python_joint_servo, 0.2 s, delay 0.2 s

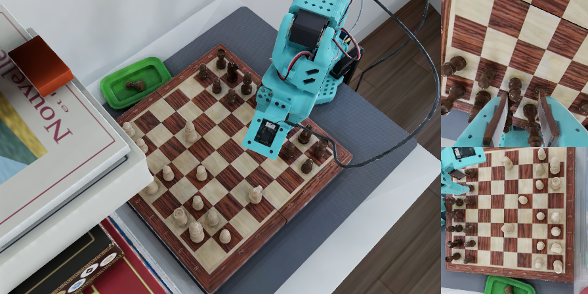R joints -24 -40 36 84 -90, 131 45 92, 19 6 -98, 36 -93 1, 17. Camera 357 203 573, -29 -33 -90, -74 67 0
arm.servo_j([-0.415, -0.697, 0.624, 1.474, -1.578])
arm.gripper.move(0.017)

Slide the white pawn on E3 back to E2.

arm.servo_j([-0.250, -0.515, 0.545, 1.270, -1.557])
